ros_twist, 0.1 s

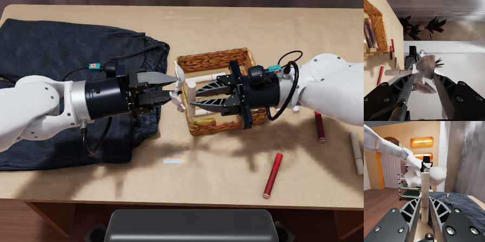R 405 -14 218, -13 99 1, 99 13 1, 14. L 399 22 259, 15 -99 2, 1 2 100, 38. Camera 8 3 851, 48 1 -88, 0 -100 -1

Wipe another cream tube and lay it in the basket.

right_twist: {linear: {x: 0.000, y: 0.000, z: 0.000}, angular: {x: 0.00, y: 0.00, z: 0.00}}
right_gripper: {position: 0.000}
left_twist: {linear: {x: -0.002, y: -0.005, z: 0.017}, angular: {x: 0.34, y: 0.03, z: -0.06}}
left_gripper: {position: 0.000}
